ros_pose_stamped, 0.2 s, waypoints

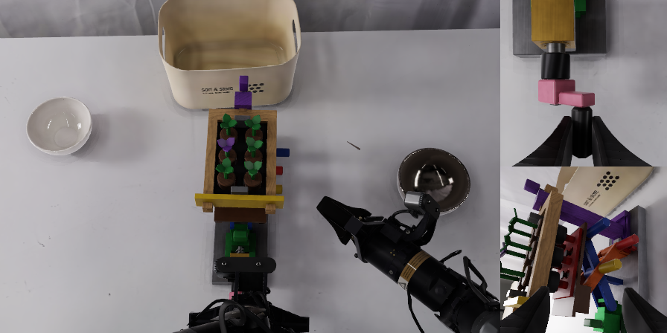R 325 -139 167, 72 64 -27, 8 -47 -88, 53. L 202 -11 74, 34 -3 -94, -7 -100 1, 13. Camera -3 -4 968, 45 -1 -89, -3 -100 0
right_pose: {position: {x: 0.3252, y: -0.1394, z: 0.1668}, orientation: {x: -0.780, y: 0.168, z: -0.356, w: 0.486}}
right_gripper: {position: 0.0533}
left_pose: {position: {x: 0.2020, y: -0.0110, z: 0.0744}, orientation: {x: 0.984, y: -0.035, z: 0.173, w: 0.011}}
left_gripper: {position: 0.0133}

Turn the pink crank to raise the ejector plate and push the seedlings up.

right_pose: {position: {x: 0.3253, y: -0.1395, z: 0.1669}, orientation: {x: -0.781, y: 0.168, z: -0.356, w: 0.485}}
right_gripper: {position: 0.0536}
left_pose: {position: {x: 0.2029, y: -0.0174, z: 0.0614}, orientation: {x: 0.984, y: -0.032, z: 0.173, w: 0.008}}
left_gripper: {position: 0.0000}
